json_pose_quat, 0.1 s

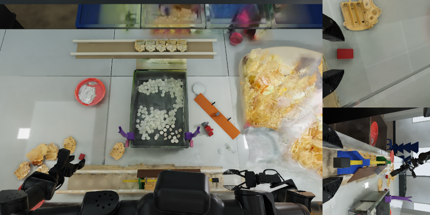R 132 -283 109, -1 97 -25, 100 0 -1, 53. L 248 534 54, 48 -15 -87, -29 -96 0, 53. Camera 74 59 1389, 35 0 -94, 0 -100 0
{"right": {"position": [0.132, -0.283, 0.109], "rotation": [0.436, -0.561, -0.559, -0.427], "gripper": 0.053}, "left": {"position": [0.248, 0.534, 0.054], "rotation": [0.038, 0.955, -0.142, 0.257], "gripper": 0.053}}

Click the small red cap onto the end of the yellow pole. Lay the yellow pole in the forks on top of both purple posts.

{"right": {"position": [0.131, -0.276, 0.105], "rotation": [0.437, -0.561, -0.559, -0.427], "gripper": 0.054}, "left": {"position": [0.253, 0.536, 0.048], "rotation": [0.037, 0.955, -0.142, 0.258], "gripper": 0.054}}
